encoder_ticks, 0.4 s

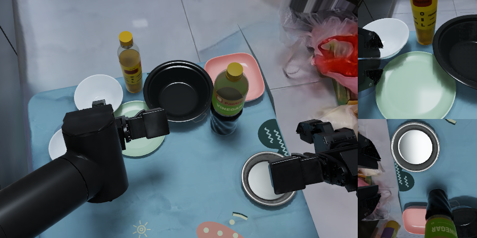R joints -30 -62 66 -131 28 65 43, 414 -269 131, 47 -2 -88, 88 1 47, 28. L joints -63 16 -98 -64 11 48 -13, 610 112 43, 58 1 -82, -82 1 -58, 3. Camera 167 39 921, 41 -9 -91, -22 -97 0
1710,1346,2796,563,2368,2786,2542,28,1328,2227,931,1317,2170,2597,1900,3

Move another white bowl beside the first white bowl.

1710,1346,2796,563,2368,2786,2542,28,1326,2223,930,1323,2170,2600,1893,20
